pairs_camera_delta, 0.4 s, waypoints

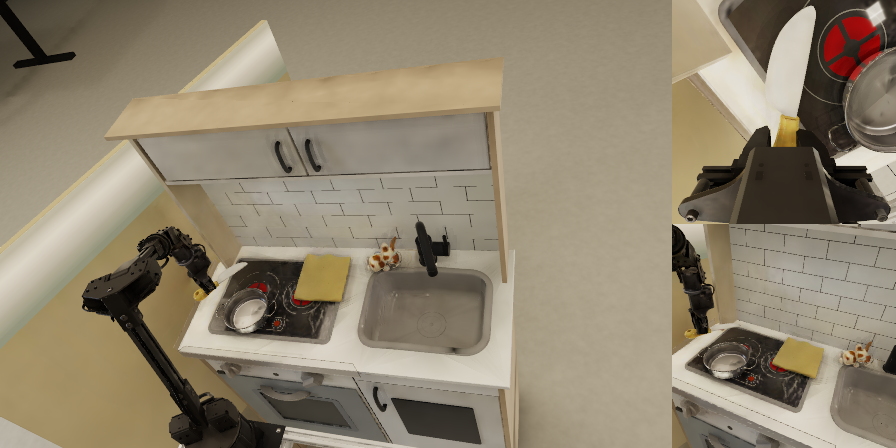R -276 130 1103, 29 65 70, 63 42 -65, 22. Camera 851, -28 -64 -71

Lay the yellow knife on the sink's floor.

position x=+122 y=-6 z=-69 rotation rx=+3.6 ry=+7.2 rz=+3.1 grip=-22
